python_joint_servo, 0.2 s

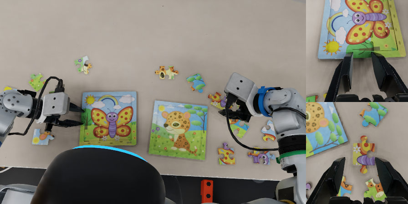R joints -43 -68 38 17 26 18 67, 298 -205 22, 18 54 -82, 94 -35 -2, 50. L joints -4 64 -10 -2 -23 1 -70, 210 171 16, 10 -74 -67, -99 -14 1, 29. Camera 64 -44 672, 31 4 -95, 14 -99 0
right.servo_j([-0.750, -1.184, 0.659, 0.293, 0.455, 0.315, 1.169])
right.gripper.move(0.050)
left.servo_j([-0.069, 1.124, -0.169, -0.035, -0.395, 0.024, -1.214])
left.gripper.move(0.029)

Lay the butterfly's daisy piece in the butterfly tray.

right.servo_j([-0.759, -1.186, 0.652, 0.327, 0.452, 0.287, 1.185])
right.gripper.move(0.049)
left.servo_j([-0.051, 1.123, -0.179, -0.033, -0.388, 0.029, -1.209])
left.gripper.move(0.030)
